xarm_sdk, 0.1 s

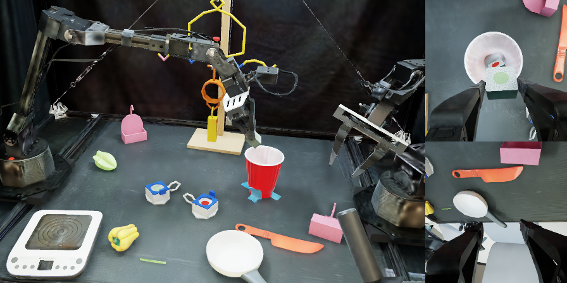R -81 -293 191, -18 41 -89, -37 -87 -32, 43. L 69 -102 179, 2 -50 -86, -100 1 -2, 37. Camera -808 -98 618, 88 9 -47, 12 -99 4
right.set_servo_cartesian([-81.5, -293.2, 191.4, -160.1, 18.1, -16.6])
right.set_gripper_position(576)
left.set_servo_cartesian([68.9, -102.1, 178.9, -178.4, -30.2, -91.4])
left.set_gripper_position(495)

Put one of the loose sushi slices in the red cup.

right.set_servo_cartesian([-82.5, -293.6, 189.9, -160.3, 17.9, -16.5])
right.set_gripper_position(585)
left.set_servo_cartesian([74.6, -108.1, 178.1, -179.6, -27.5, -90.3])
left.set_gripper_position(457)
